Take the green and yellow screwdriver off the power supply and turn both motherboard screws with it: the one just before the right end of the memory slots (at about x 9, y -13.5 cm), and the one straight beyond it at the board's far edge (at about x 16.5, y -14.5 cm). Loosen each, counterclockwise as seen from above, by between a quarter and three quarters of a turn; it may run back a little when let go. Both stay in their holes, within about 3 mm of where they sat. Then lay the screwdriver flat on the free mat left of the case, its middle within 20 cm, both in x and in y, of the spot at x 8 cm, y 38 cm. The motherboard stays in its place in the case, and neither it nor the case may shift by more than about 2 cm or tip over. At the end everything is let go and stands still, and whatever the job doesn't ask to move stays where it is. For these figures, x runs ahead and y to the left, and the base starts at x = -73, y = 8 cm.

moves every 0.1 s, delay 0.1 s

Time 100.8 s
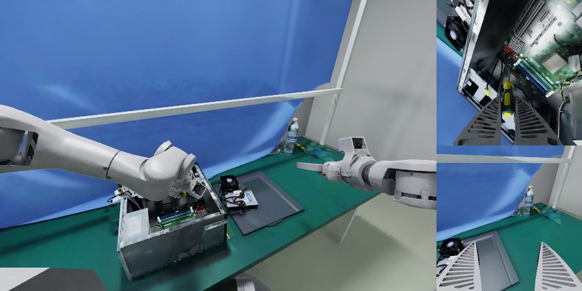C527 R593591387497547588600503501119e595593250 L460622387482578560453547425025e412517313 E500527

hold
hold
L500499500
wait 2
Le503495502
L499499500e503494502
hold
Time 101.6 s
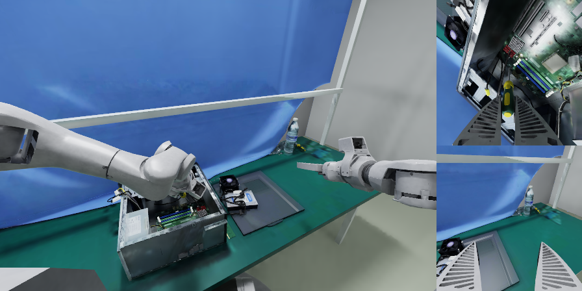C527 R593591387497547588600503501119e595593250 L460622387482578560453547425025e412516313 E500527

hold
hold
hold
L500500500
hold
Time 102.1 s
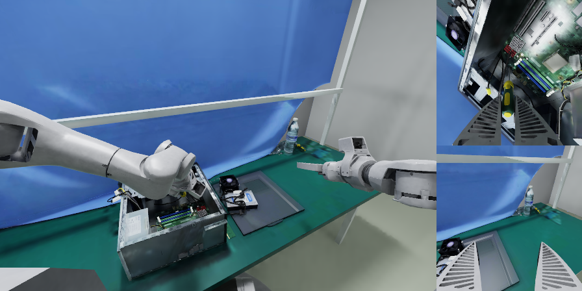C527 R593591387497547588600503501119e595593250 L460621387482578561453547426025e413516313 E500527

L500502498
L500502498
L500502498
L500502499
L500502499
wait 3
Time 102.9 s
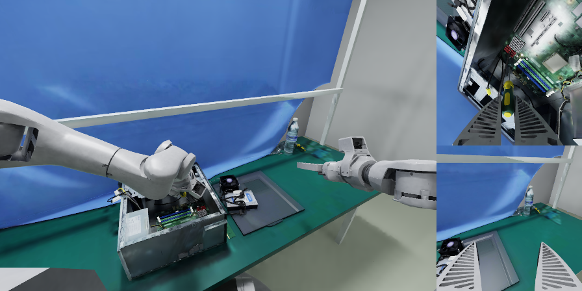C527 R593591387497547588600503501119e595593250 L460622387482578560453547425025e413516314 E500527

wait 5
L501499501
hold
hold
hold
L501499501
hold
L501500501
hold
hold
hold
hold
L501499500
hold
hold
L501500500
hold
hold
L500500500
L501500500
L501500500
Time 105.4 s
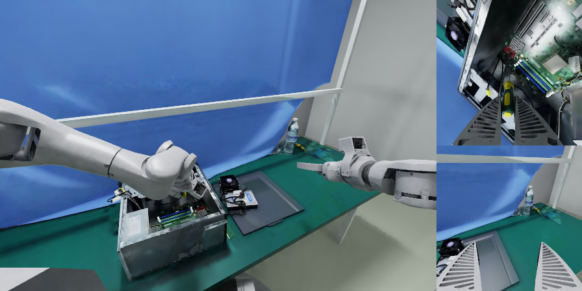C527 R593591387497547588600503501119e595593250 L461622387482578560453547425025e413516314 E500527

L500500501
hold
hold
hold
hold
hold
hold
L499500499
hold
L500501499
hold
hold
L500501499
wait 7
L500500500
hold
L500499500
hold
hold
hold
L500499500
hold
hold
hold
hold
hold
L499500500
L500500500
L500500500
L500500500
L500499500
hold
hold
hold
hold
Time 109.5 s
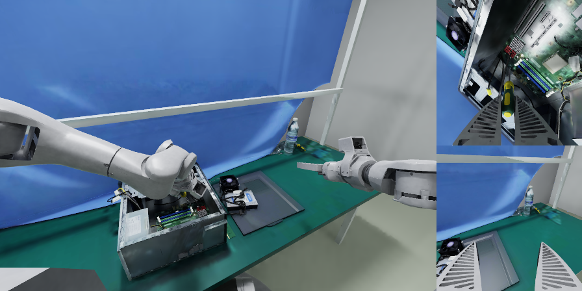C527 R593591387497547588600503501119e595593250 L461621387482578560453547425025e413515314 E500527

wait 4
L500499499
L500498499
L499496499
L499495499
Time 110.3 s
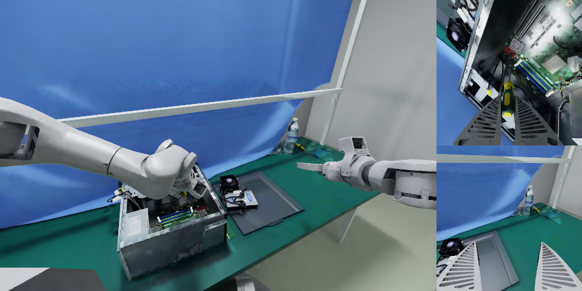C527 R593591387497547588600503501119e595593250 L461621386482578560453547425025e413515314 E500527

L498494499
L498494498
L498494498
L498494498
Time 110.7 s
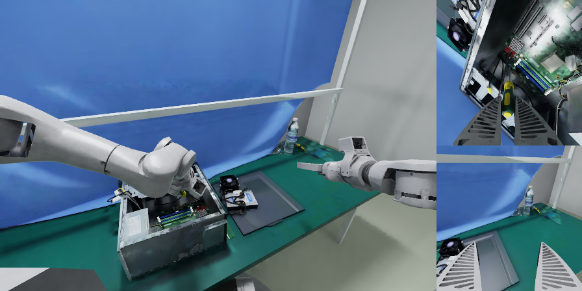C527 R593591387497547588600503501119e595593250 L461619385482578560453547425025e413513313 E500527

L498494498
L498494498e501491500
L499496500e502493501
L500497502
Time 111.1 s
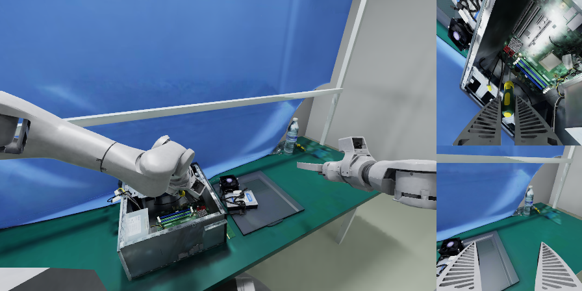C527 R593591387497547588600503501119e595593250 L460617384482578560453547425025e412511313 E500527

L500499501
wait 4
L497488494500502501490
L495476488501504502490
L493459483502509505490
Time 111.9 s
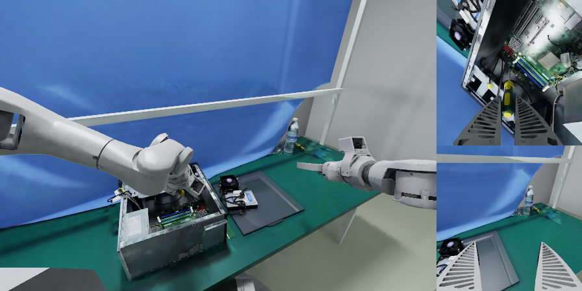C527 R593591387497547588600503501119e595593250 L459615382482578560451546426025e411507311 E500527

L493448480503512506490
L497447483503514509490
L501452486503515511490e498448476
L506461491503516512490e509451482
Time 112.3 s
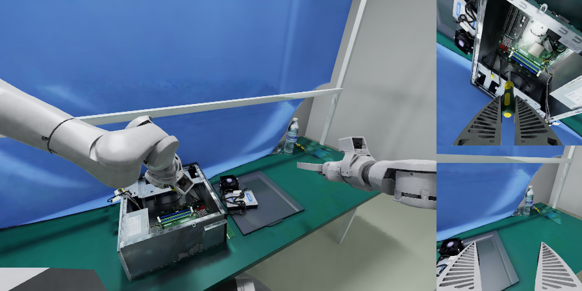C527 R593591387497547588600503501119e595593250 L456597372484575564433539437025e407490303 E500527

L510467495503517512490
L513476497502516513490
L515481498501515514490e525466494
L516486500499515515490e529465494
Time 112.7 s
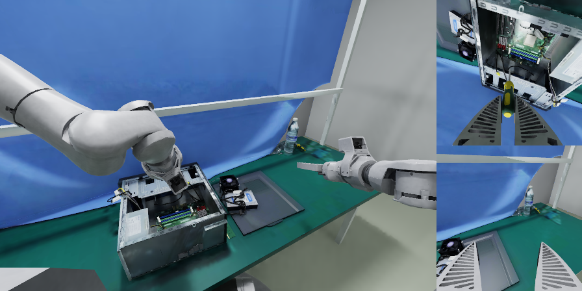C527 R593591387497547588600503501119e595593250 L461588370485572568416527453025e412476298 E500527

L518487503498516515490
L521487507498516514490
L521489508497515513490
L521491510496514513490e529475491
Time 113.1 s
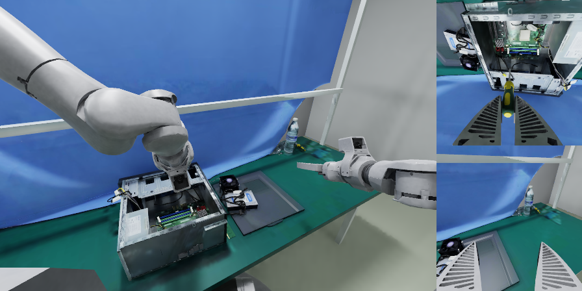C527 R593591387497547588600503501119e595593250 L469584372487571569404509473025e422466296 E500527

L521492512495514513490e532475491
L524491516496516513490
L523494516495516512490
L520500514494516511490
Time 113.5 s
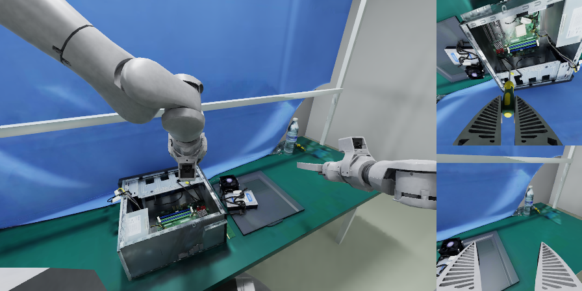C527 R593591387497547588600503501119e595593250 L478581377489574566401491493025e430459294 E500527

L517503513493516510490
L512508512494517508490
L509511512494518507490
L502517508494518506490
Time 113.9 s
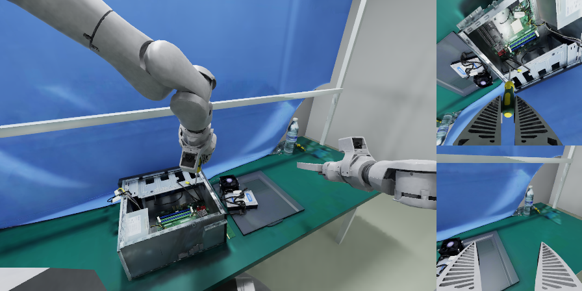C527 R593591387497547588600503501119e595593250 L485584381495579561403481517025e434459294 E500527

L499518508495519506490
L494521506496519505490
L491522506497518505490
L486523504497518505490
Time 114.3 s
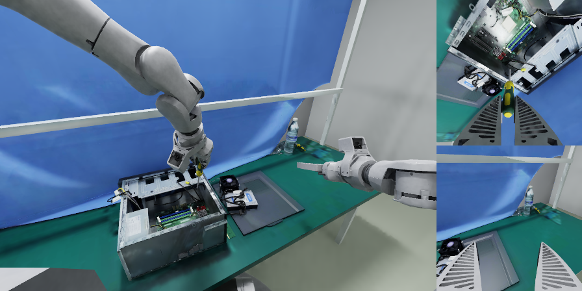C527 R593591387497547588600503501119e595593250 L484591384506582557413476544025e432461296 E500527

L483522504498518505490
L481520504499518505490
L481518504499518506490
L484516504499518506490
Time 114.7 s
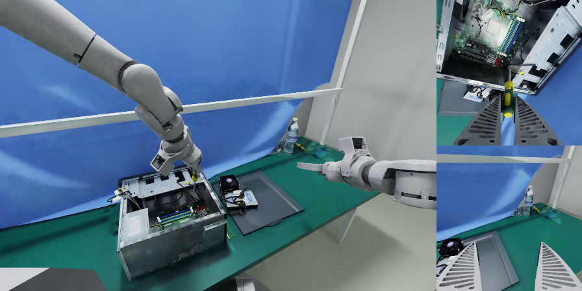C527 R593591387497547588600503501119e595593250 L478599386515584553430471565025e428464297 E500527

L488515504499518506490
L493516504498517507490
L495516505497517507490
L495519507496518507490
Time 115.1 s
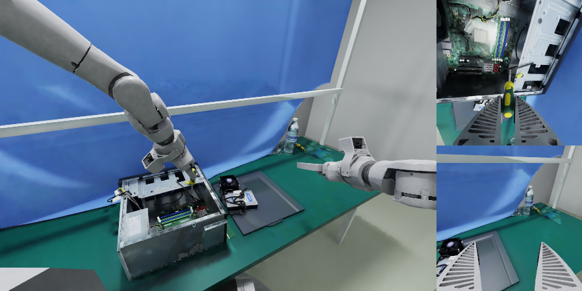C527 R593591387497547588600503501119e595593250 L476605387521586546452468582025e428466300 E500527

L495521508496517506490
L497515506497510504490e502512511
L496514504498507503490e499513510
L493515504498507503490
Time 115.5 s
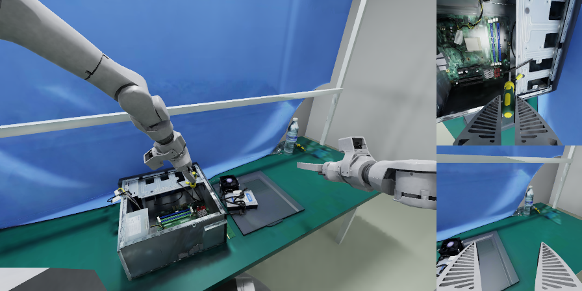C527 R593591387497547588600503501119e595593250 L476610389523589538469469590025e430470304 E500527

L494515504498506502490
L496512504498503501490
L496510503
L496509503
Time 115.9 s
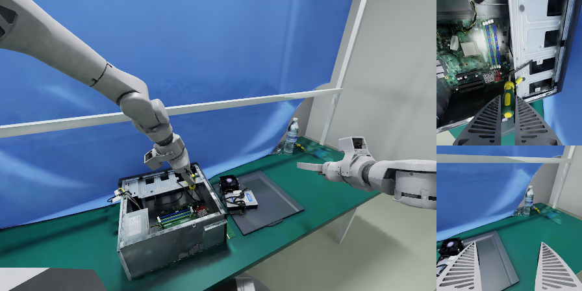C527 R593591387497547588600503501119e595593250 L475613391524590535474471592025e431473306 E500527

L497509502
L497509502
L497509502
L497507501e495507503
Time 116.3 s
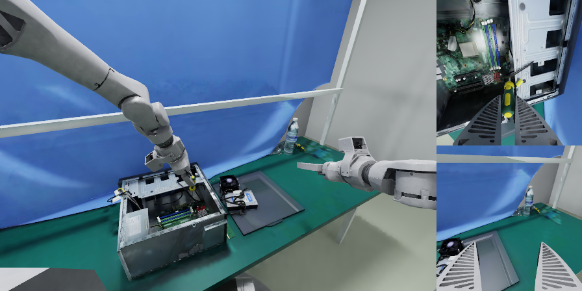C527 R593591387497547588600503501119e595593250 L475616392524590535474471592025e431475307 E500527

L497505501e495505502
L495504500
L496503500
L496502501
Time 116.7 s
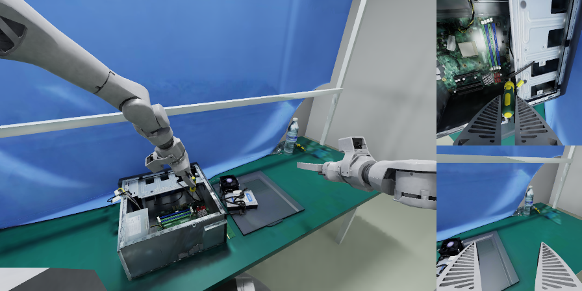C527 R593591387497547588600503501119e595593250 L475617392525590535474471592025e430476308 E500527

L496502501
L497501501
L498501500
L498501500
hold
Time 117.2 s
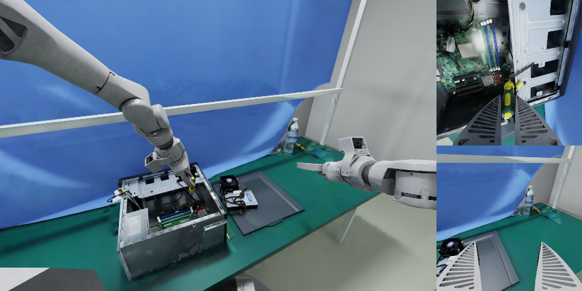C527 R593591387497547588600503501119e595593250 L474617392524590535474471592025e430476308 E500527

hold
hold
L504487497
L508474494500500501490
L514456489
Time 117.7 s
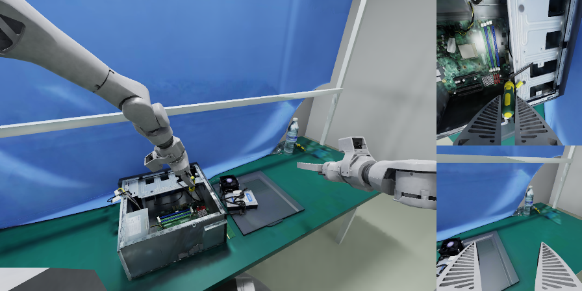C527 R593591387497547588600503501119e595593250 L475613391523591535474471592025e430473305 E500527

L518446486499499500490
L518441482501498500490
L515442479503498500490
L502448473505498497490
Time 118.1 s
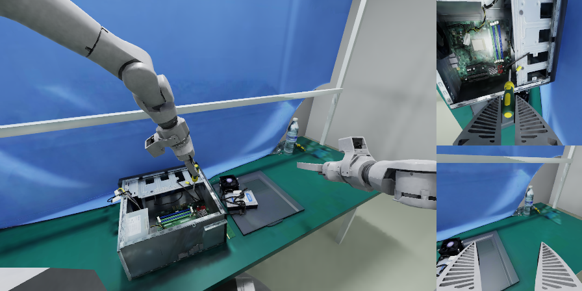C527 R593591387497547588600503501119e595593250 L480596385522591535472471592025e430463296 E500527

L490453468507497495490
L480473472507497492490
L476488480506499491490
L476496484506500490490
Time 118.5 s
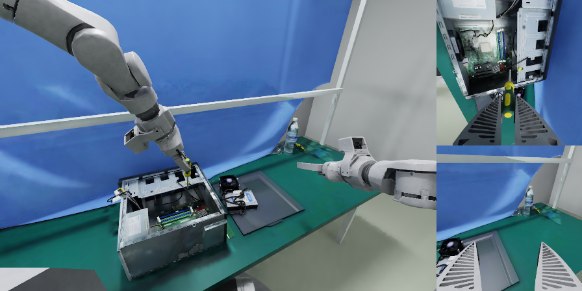C527 R593591387497547588600503501119e595593250 L472584373525587542467466588025e417457280 E500527

L490493491504501492490e451526475
L494501500504501490490e450540482
L484517504503500488490
L483523502502500486490
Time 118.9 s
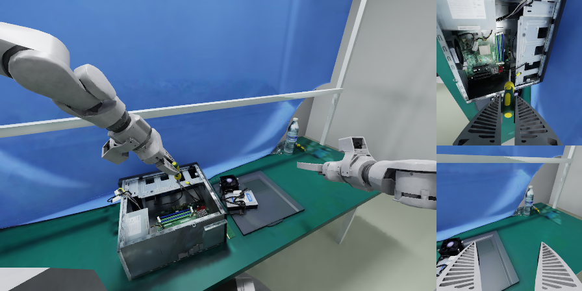C527 R593591387497547588600503501119e595593250 L462590369535581546464466587025e396470270 E500527

L494505506503500490490e466548481
L501508512502500492490e481537495
L500520517502500492490
L498533516500500491490
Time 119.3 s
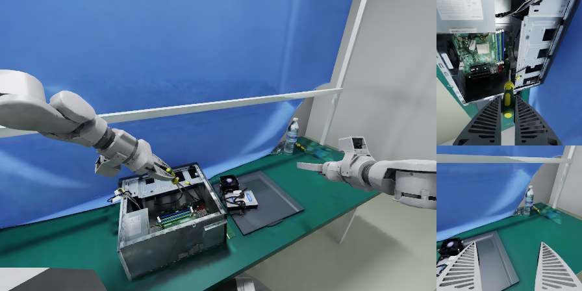C527 R593591387497547588600503501119e595593250 L459595374544575549460467586025e386486267 E500527

L500523510500501494490
L502524509
L505524511
L505529509e505512523
